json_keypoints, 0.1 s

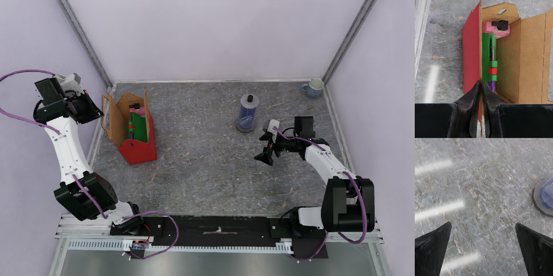R 283 -171 126, 28 86 -43, 95 -32 -1, 86. L 350 423 277, 73 -5 -68, 21 -93 30, 2. Camera -153 -5 970, 50 4 -87, 2 -100 -4
{"right": {"points": [249.6, -274.4, 177.4, 233.0, -154.7, 126.3, 333.6, -188.2, 125.1]}, "left": {"points": [262.6, 429.3, 358.9, 352.8, 412.5, 280.7, 348.1, 433.4, 274.0]}}

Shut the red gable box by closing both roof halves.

{"right": {"points": [249.7, -274.3, 177.6, 233.1, -154.6, 126.5, 333.8, -188.3, 125.2]}, "left": {"points": [270.3, 400.9, 350.6, 358.2, 389.7, 269.1, 353.7, 408.5, 264.1]}}
